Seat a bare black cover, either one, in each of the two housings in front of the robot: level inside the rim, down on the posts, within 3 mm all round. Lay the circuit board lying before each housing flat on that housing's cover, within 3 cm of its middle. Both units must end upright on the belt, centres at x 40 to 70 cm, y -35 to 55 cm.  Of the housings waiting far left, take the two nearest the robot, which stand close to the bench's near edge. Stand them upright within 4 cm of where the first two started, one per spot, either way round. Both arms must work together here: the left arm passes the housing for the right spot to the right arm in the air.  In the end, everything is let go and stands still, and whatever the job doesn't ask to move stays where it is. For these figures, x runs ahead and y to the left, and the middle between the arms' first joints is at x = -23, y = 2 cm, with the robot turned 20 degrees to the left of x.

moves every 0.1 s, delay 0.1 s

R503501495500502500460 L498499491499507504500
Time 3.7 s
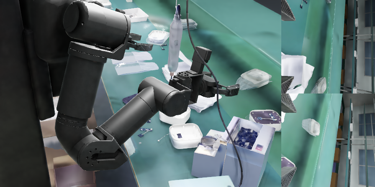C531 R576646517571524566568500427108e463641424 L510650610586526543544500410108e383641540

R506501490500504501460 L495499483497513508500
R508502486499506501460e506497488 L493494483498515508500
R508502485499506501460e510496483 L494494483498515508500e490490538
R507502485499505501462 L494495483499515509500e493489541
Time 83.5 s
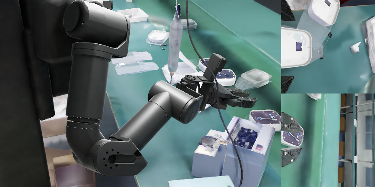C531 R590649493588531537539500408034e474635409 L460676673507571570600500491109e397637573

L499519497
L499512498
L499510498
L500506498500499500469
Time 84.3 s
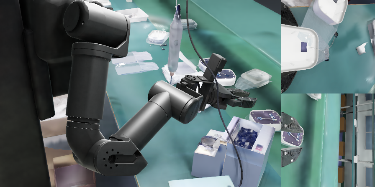C531 R590649493588531537539500408034e474635409 L459683672506571570600500491090e396637572

L500502499500500500488
L500501499499500500488
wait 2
L500491499
L500481499
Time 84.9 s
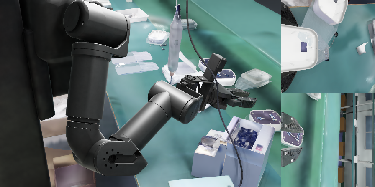C531 R590649493588531537539500408034e474635409 L459683672506572569600500491090e396637572

L507474492501504500490
L514472483502509499490
L513479482501509500490
L513487480501509500490
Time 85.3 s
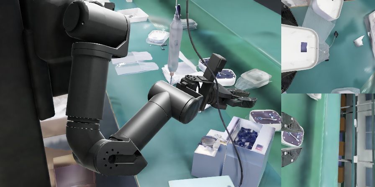C531 R590649493588531537539500408034e474635409 L463675666511572568599500483090e395637572

L517492475501512500490
L519496471501513500490
L518496471501513500490
L519496469500513500490
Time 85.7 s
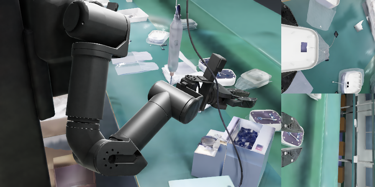C531 R590649493588531537539500408034e474635409 L470673656522572566595500468090e391637570

Re503498497 L518495471500513500490
Re503498497 L519495471501513500490
L519495470501513500490e496500498
L519496470500513500490e498500498
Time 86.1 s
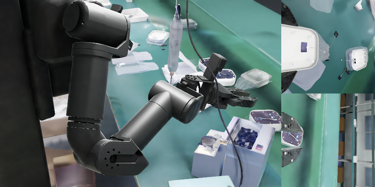C531 R590649493588530537539500408034e475635409 L478672644534572561587500451090e388636569

L519496471501513500490
L520496470501513500490
L518496471501513501490
L519495471501513500490
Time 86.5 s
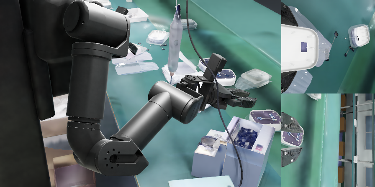C531 R590649493588531537539500408034e475635409 L486671632544572554577500436090e387636569

L520495470500513500490
L519495471501513500490
L520494471501513499490
L520494470501513500490
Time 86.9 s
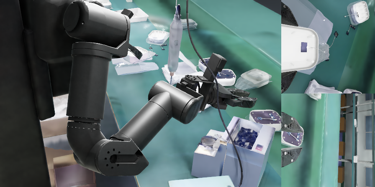C531 R590649493588531537539500408034e475635408 L494670620553572544564500423090e387635571

L520495471501513500490
L521494471501513499490
L520494471501513500490
L520494471501513500490
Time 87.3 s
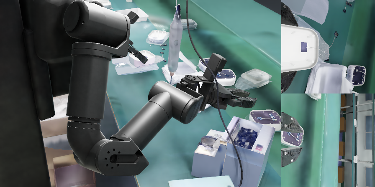C531 R590649493588531537539500408034e475635408 L501670607560572534549500413090e389634574

R494501506499497502500 L520493471501513499490
R488502512498494505500 L520494471501513499490
R486500514498493504500 L520494472501513500490e511492517
R488497514498493503500 L520494472501513500490e513491518
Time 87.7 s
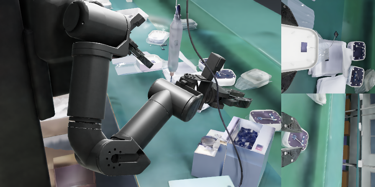C531 R586651496584536541543500410034e476634408 L509669595566572522532500405090e393633578

R486499515498492504500 L520494472501513499490
R488497515498493503500 L520495472501512499490
R488497514497493503500 L519496472501513500490
R487498515497492504500 L520495471501513500490
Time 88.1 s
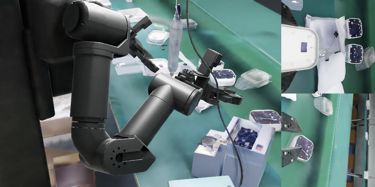C531 R580653501577543548552500415034e479634407 L517668583569572510515500401090e399631583

R488497515498493503500 L520494473501512499490
R489497514498493503500 L521494471501513499490e521490514
R486499516497493503500 L521495471501513500490e523488515
R488497515497493503500 L519495473501513500490
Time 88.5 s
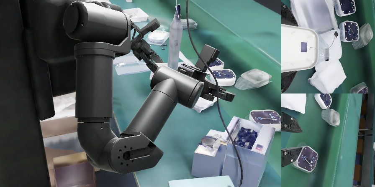C531 R574654507569549553561500421034e483634407 L525667570569572497496500400090e407629587

R487498516498492503500 L520494472501513499490
R488497515497493502500 L521495471501513499490
R486499516497493503500 L520495471500512499490
R493496511499496501500 L520495472501512499490
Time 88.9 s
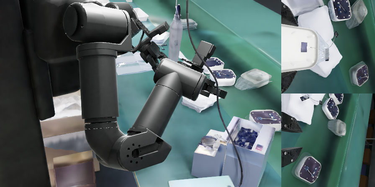C531 R568655513560556557569500427034e488634409 L533666558567572484478500402090e417626590

R500495504 L521494471501513499490
R501497501 L520494471501513499490
R501498501 L520494472501512499490
R500498501 L521495471501512500490
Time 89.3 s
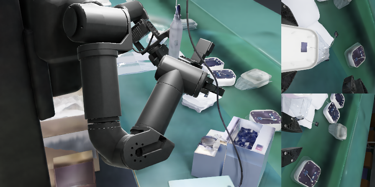C531 R567654514559556558570500429034e490634411 L540665546564572473461500408090e428622591

R500498501 L521494472500512499490
R500498501 L521494472500513499490
L519496474501512499490
L518495476501511499490
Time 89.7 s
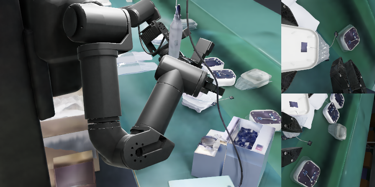C531 R567654514559556558570500429034e490634411 L548664534558572461445499417090e439617590

L512496484501507499490
L511499489501505499490
L509503489501506500490
L509503490501505500490
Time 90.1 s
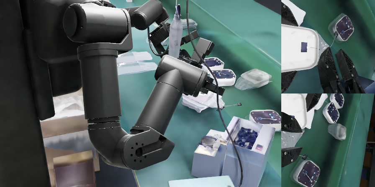C531 R567654514559556558570500429034e490634411 L553664527553572455436500423090e447614588

L508501492500504499490
L506500493500503499490
L505501495501502499490
L505500494500503499490
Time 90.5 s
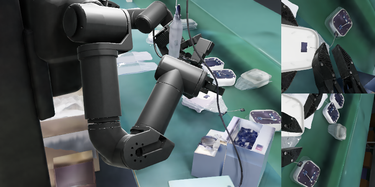C531 R567654514559556558570500429034e490634411 L555666523551572453432500427090e450613586

L505500495
L506500496501502500490
L505499497
L504497499
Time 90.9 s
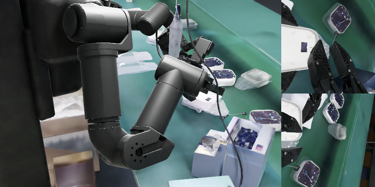C531 R567654514559556558570500429034e490634411 L557667521549572451430500429090e452612585

L502498501
L501498501
L501498501
L501498501
L501498501
L501498501
hold
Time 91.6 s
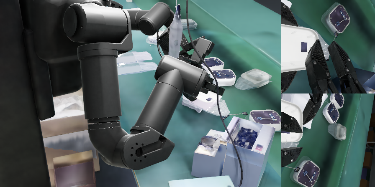C531 R567654514559556558570500429034e489634411 L557666520549572451429500429090e453612585

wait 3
R500507499
R500513499
R497517498
R497514499
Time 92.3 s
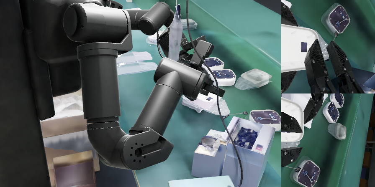C531 R567656514560555558570500429034e489634410 L557666521549572451429500429090e453611585

R498511499
R499510499
R499511499
R499509499
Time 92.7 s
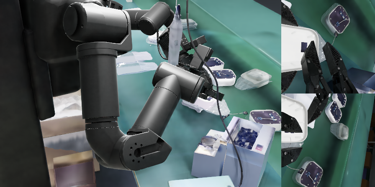C531 R567659515559555558570500429034e488633408 L557666521549572451429500429090e453611585

R499508499
R499508499
R499506499500499501466
R499504498500499501466
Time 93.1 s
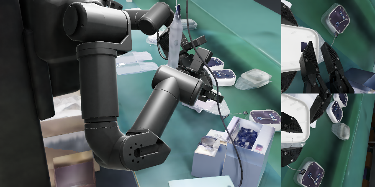C531 R567661515559556558570500429030e487633408 L557666521549572451429500429090e453611585

R501502498500500500475
R501502498499500500494
R501502498
R500502498
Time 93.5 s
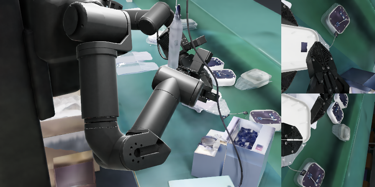C531 R566662515558556559571500430004e487633407 L557666521549572451429500429090e453611585

R500502498
R500502498
R500502498
R500502498
R501502498
R501502499
hold
R501501499
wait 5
L500500500500500500517
L500500500500500500517
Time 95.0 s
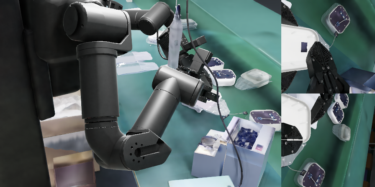C531 R566662514558556559571500430004e487633407 L557666521549572451429500429091e453611585

L500500500500500500515
R499495503 L500501500500501500507
R499496503 L498498501
R499497503 L497497503
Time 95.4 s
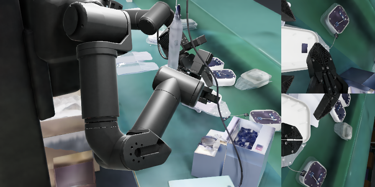C531 R567663514559557558571499429004e487633407 L557666521549572451429500430107e453611585

R499499502 L496495503
L496494503
L496493503
L497495503
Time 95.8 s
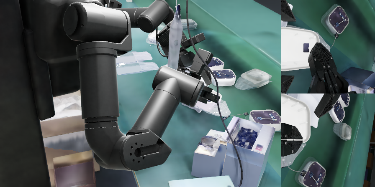C531 R567662514559556558571499429004e487633407 L556664522549572451429500430107e452611586

L499497502
hold
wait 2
L491491508500497500500
L482481515500495500500
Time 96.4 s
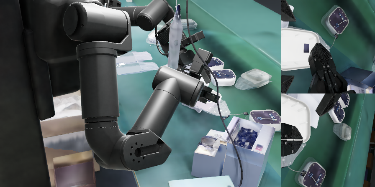C531 R567662514559556558571499429004e487633407 L555662523549572451429500429107e451610588

L483481515500496500500
L480490516500491500460
L475498520500485500460
L478502514499489501460
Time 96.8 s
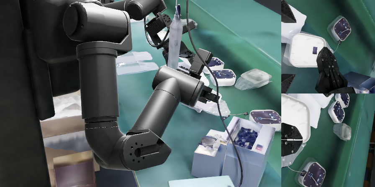C531 R567662514559556558571499429004e487633407 L547656531555573459438502421095e444613591

R494503489500501500497 L478502513499488501460
R488506478 L474502518500484501464
R489509479499502501497 L479504512499489501474e477514498
R489510477 L480503512498488500486e477511500
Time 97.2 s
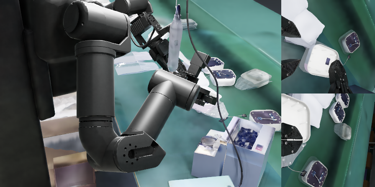C531 R564663510559556559570500429004e483630403 L538657537561573470454501411044e434622588

R488508474500502500497 L476504520500484500495
R490509478 L479505513499489501500
R488510478498502501497 L479504512499488501500
R487509475 L475503519500484501500e471504503
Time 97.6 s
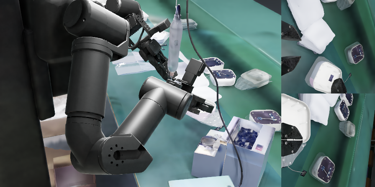C531 R560666502560556557569500427004e476626396 L530657544566573482471501404035e424627587

R489509479 L479505511498489502500e476496512
R488510478499502500497 L479506516500488502500
R487508474 L474504517500485501500
R487510479 L479505512499489501500
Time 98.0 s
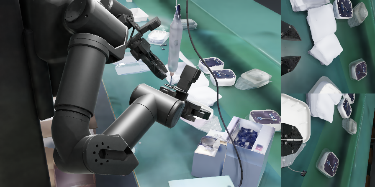C531 R556667495562555556567500426004e468620391 L521658551567574495491501400035e415628588

R488510478498502501497 L479505513499488501500
R487508475 L474503518500484501500e469500499
R489509479499502501497 L478505512499489501500e476499500
R490512479 L478505512499489501500
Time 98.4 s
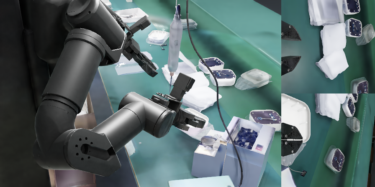C531 R551670487562555555566500425004e460613386 L512659557566574507510501400035e404629586

R489513477499502500497 L474504519499484501500
R490513480 L479504513499488501500
R493513486 L478504512499488501500
R496513489 L474504519500484501500
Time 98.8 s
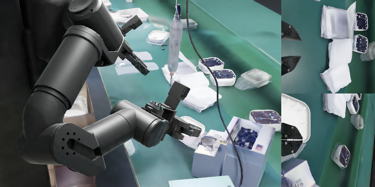C531 R548674481563555554565500424003e455608384 L503660563564575518527500404035e394629585

R496512491 L479505513500488502500
R496510495 L478504513499488501500e479494498
R498509497 L474503518499484501500e474492497
R499508497 L478504514500489501500
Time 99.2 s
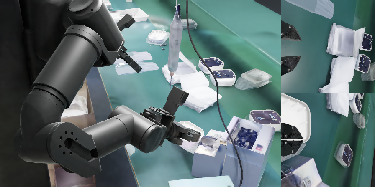C531 R547677478564556554565500424003e454607384 L494661570558576531546500411035e385627582

R500504498500501501516 L479504512499489501500
R500503498500501501516 L473504519499484501500
R500503498499501501514 L479504514499488501500
R500503498499500500506 L478505514499488501500
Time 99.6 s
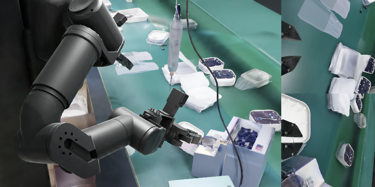C531 R547678478563556553564500423015e454608385 L485661576551576540562500421035e377625580

L474504520499484501500
R499502499 L478504515499488501500
R499496499 L480504517499489501500
R499490499 L476504524500487501500
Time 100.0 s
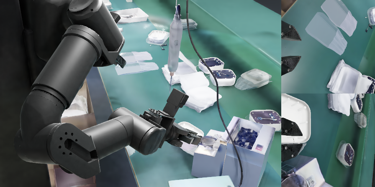C531 R547678478563556553564500423019e454608384 L477663583543577547575500433035e371623577

R501486499 L476504525500487501500
R498484500500502500500 L478504526499489501500
R496480502500504500500 L480504529499490501500
R494478504500504500500 L480504532500490501500
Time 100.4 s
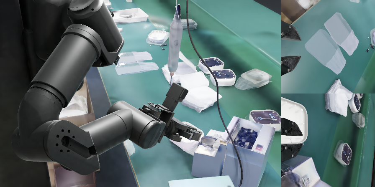C531 R546673478564556552563500422019e452606384 L468663593534578553585500447035e365619576

R491480505500506499500 L482505533500492501500
R488482506500508499500 L484505534500494501500
R485484509501508501500 L485504536500494500500
R491489507501505501500 L487504536500495500500
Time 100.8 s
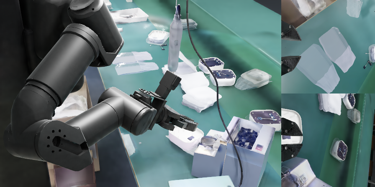C531 R542665480569556545555499417019e448606385 L462665606528578556589500455035e360613578

R497495504 L488504537500496501500
L489504537500497501500
L490503537
L489504537500497501500
